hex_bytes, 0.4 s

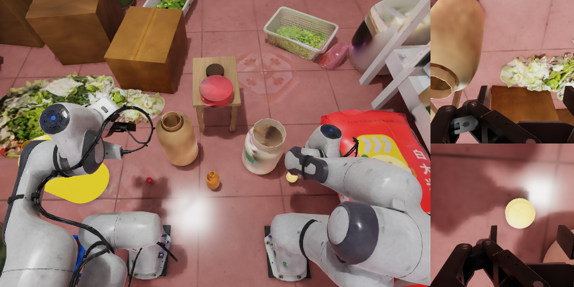R 366 999 370, 0 100 -3, -100 0 -7, 72. L -364 718 435, 0 89 46, -100 -1 2, 88. Camera 1107, -2 89 46, 100 2 0

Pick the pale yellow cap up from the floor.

7FE82F8A380A8447F62E3800800800800800800000
